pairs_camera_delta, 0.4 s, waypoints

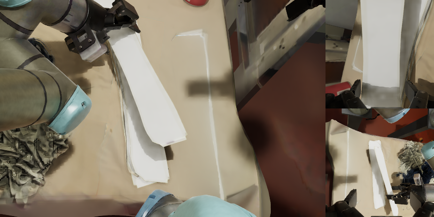R 152 -151 635, -55 38 74, -83 -14 -54, 88. L -87 -145 898, 42 13 90, -80 51 31, 75. Camera 858, 23 -40 -89

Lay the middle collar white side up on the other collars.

R: position x=+0 y=+0 z=+0 | L: position x=+19 y=+26 z=+48 rotation rx=-6.8 ry=-15.1 rz=+10.1 grip=-10
